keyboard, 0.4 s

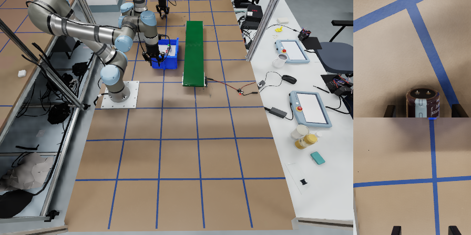R -157 788 848, -1 100 0, 100 1 -7, 49. L -153 974 1736, 0 100 0, 92 0 -40, 56. Camera 995, -2 87 49, 100 2 0

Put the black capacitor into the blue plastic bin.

L> r3 x56
